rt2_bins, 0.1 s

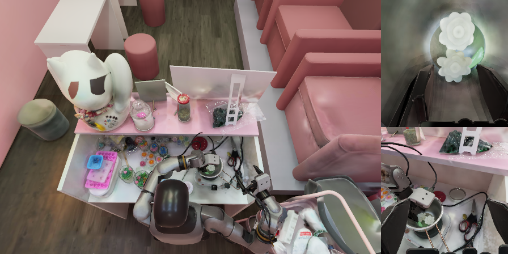R 166 -275 331, 88 38 -27, 39 -92 -1, 82. L 267 -124 93, 4 -27 -96, -100 -5 -3, 44. Camera -102 -50 1135, 51 1 -86, 2 -100 1

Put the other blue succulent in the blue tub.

0 128 128 128 128 128 128 0 128 128 130 128 128 128 117
